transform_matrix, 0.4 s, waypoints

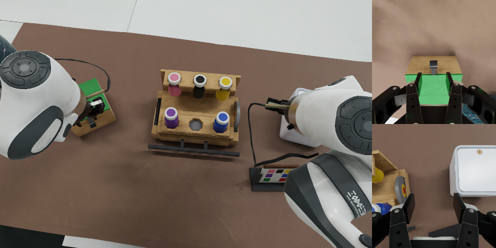R 513 -205 237, 55 -8 -83, -14 -99 0, 59. L 449 342 150, 21 15 -97, -58 81 0, 45. Camera 181 24 777, 42 4 -91, 13 -99 1
right matrix: 0.823 -0.142 0.550 0.513 -0.119 -0.990 -0.077 -0.205 0.556 -0.002 -0.831 0.237; gripper: 0.059
left matrix: -0.787 -0.580 0.209 0.449 -0.561 0.814 0.148 0.342 -0.256 0.000 -0.967 0.150; gripper: 0.045

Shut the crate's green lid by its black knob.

right matrix: 0.823 -0.142 0.550 0.513 -0.119 -0.990 -0.077 -0.205 0.555 -0.003 -0.832 0.237
left matrix: -0.788 -0.581 0.205 0.451 -0.562 0.814 0.149 0.342 -0.254 0.002 -0.967 0.149; gripper: 0.044
